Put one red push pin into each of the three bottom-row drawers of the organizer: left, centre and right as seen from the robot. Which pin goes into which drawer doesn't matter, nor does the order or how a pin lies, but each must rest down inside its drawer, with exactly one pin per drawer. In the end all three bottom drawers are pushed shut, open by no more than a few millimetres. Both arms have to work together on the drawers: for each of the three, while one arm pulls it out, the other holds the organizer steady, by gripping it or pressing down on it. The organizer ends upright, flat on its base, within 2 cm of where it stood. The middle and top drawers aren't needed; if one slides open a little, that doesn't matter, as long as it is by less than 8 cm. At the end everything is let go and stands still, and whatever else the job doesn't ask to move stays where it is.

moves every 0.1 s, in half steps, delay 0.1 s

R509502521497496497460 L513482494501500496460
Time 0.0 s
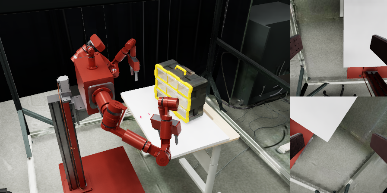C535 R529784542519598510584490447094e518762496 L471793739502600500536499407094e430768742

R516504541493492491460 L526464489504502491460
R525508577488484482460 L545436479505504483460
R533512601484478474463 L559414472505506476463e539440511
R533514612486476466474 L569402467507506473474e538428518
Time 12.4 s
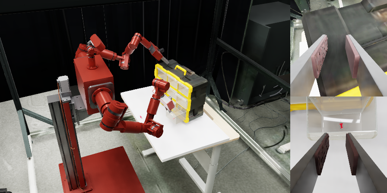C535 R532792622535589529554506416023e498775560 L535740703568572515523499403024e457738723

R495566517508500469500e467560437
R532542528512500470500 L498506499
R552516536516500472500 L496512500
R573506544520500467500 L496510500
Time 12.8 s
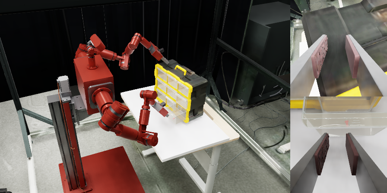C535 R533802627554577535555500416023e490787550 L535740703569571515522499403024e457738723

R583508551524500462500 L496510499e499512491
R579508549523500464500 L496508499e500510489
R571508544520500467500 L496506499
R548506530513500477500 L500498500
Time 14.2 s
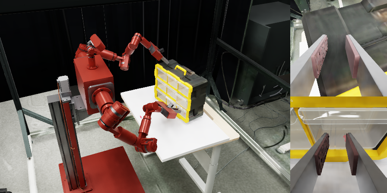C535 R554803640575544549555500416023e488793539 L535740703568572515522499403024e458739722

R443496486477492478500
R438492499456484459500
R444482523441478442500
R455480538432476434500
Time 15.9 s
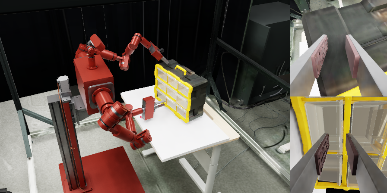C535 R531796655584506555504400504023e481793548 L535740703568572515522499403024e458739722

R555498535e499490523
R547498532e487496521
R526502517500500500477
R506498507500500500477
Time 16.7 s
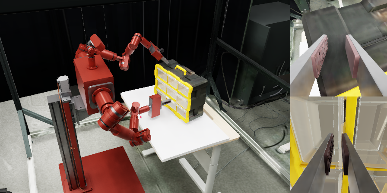C535 R541796661584505554504400504011e479792552 L535740703568572515522499403024e458739722

hold
L494508498
L489516496
R479500487e460520486 L491516496
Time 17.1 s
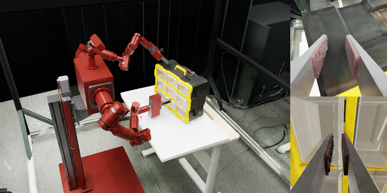C535 R541796661584506554504400504011e478793551 L535740703569571515522499403024e457739722

R459500473e442528472 L493516497
R434502456 L494512498
R418504446 L496510499
R427502451 L496510499
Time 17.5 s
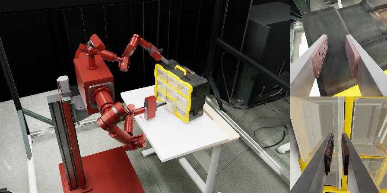C535 R530796654584506554504400504011e469797546 L534740703570569516522499402024e457741722

R440502461e433520462 L496510499
R468502478500500500514e440512478 L500496500
R488502493500500500513 L506484500
R498500499500500500507 L504492500
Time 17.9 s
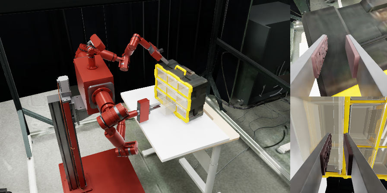C535 R520796648583505555504400504023e458801539 L534740703568571515522499403024e457740722

hold
hold
hold
R479500487499500502500
R460502475499498504500
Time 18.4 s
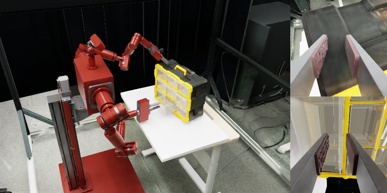C535 R519795648584505555504400504023e457801539 L534740703568572515523499403024e458739722

R454518475493492527500
R459530479485488548500e459502484
R464532488481486563500e481496520
R464534494479488574500
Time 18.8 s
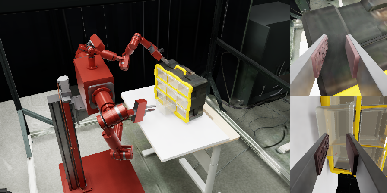C535 R511800643576530558527405514023e452801537 L534740703568572515523499403024e458739722

R458522496477490573500
R452518496474494571500e548460606
R446514495473496573500e568448609
R447510494471496572500
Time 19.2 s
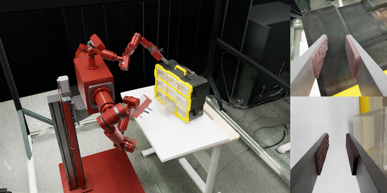C535 R501806641544574551571437531023e457795554 L534740703568572515523499403024e458739722

R445508493472496571500
R443506492471498568500e589438557
R458504492477498551500e580454532
R474502494483498536500
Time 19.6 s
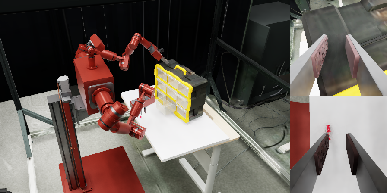C535 R490809640499594533590486541023e471783570 L534740703568572515523499403024e458739722

R486502497493500519500
R497498501
hold
hold
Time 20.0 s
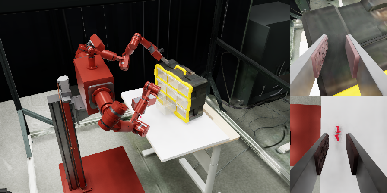C535 R487809639488595528591499542023e475780572 L534740703568572515523499403024e458739722

hold
R492514514
R487528527
R486538529e514502493
R490544526500498500500e518504488
R496534516
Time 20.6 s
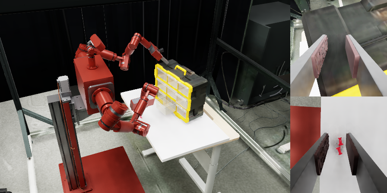C535 R484815644487595529591500542023e476781571 L534740703568572515523499403024e458739722

R499522508
R499512504500500500482
R499506502500500500482e530496490
R500502500500500500495e530496490
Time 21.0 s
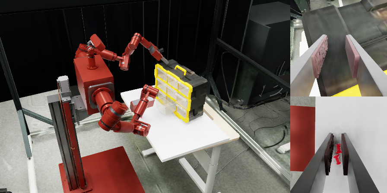C535 R484819646487595529590500543008e477781570 L534740703568572515523499403024e458739722

R504502500
hold
hold
R503474497500502500506
R509448495499504502500
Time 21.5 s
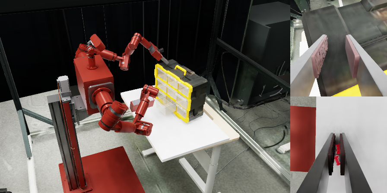C535 R484819646487595528591500542006e481780569 L534740703568572515523499403024e458739722

R540424497503528508500
R567412499508550512500e556468499
R588416501511566515500e562470490
R603424502512574518500
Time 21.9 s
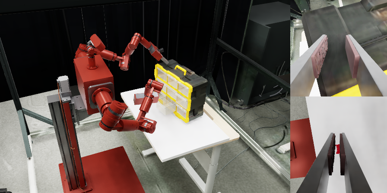C535 R494803645489593535598506517006e487775570 L534740703568572515523499403024e458739722

R607434506512578518500
R607438508512580518500
R605456512510576519500e536470497
R603472518508572518500e538468498
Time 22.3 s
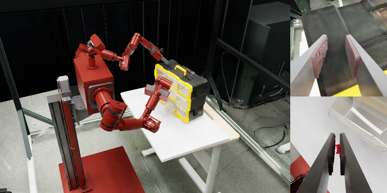C535 R516790647500589546590521461006e494770571 L534740703568572515523499403024e458739722

R575510522504548512500
R543544526500524506500
R519568527499510504500
R510576528
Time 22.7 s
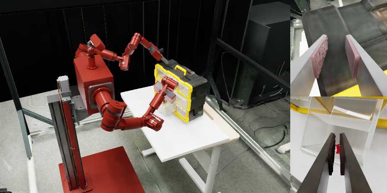C535 R530794652508588547572528436006e497767570 L534740703568572515523499403024e458739722

R506570524e500516485
R505560519e506512485
R505532509500500500517
R501510503500500500517
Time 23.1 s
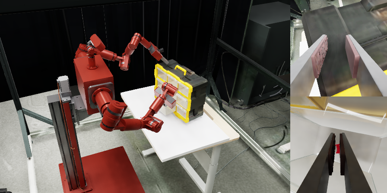C535 R531807656508588547571528436010e496770568 L534740703568572515523499403024e458739722

R500502500500500500507
hold
hold
hold
